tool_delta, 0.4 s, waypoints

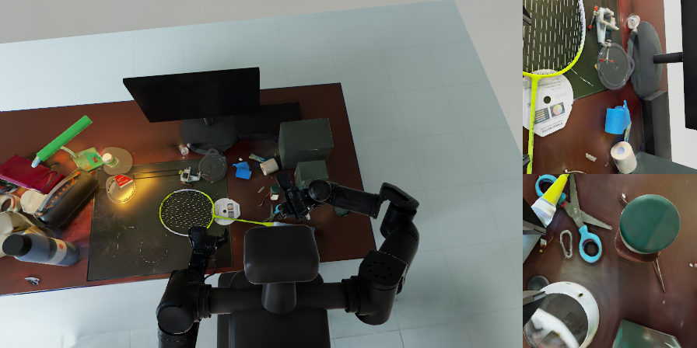R 118 1262 285, -2 100 4, 92 0 40, 56. L -193 1213 219, 10 57 81, 99 -2 -11, 107. Camera 1344, 0 94 33, 100 0 0

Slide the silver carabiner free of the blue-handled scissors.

R504483501500501500499
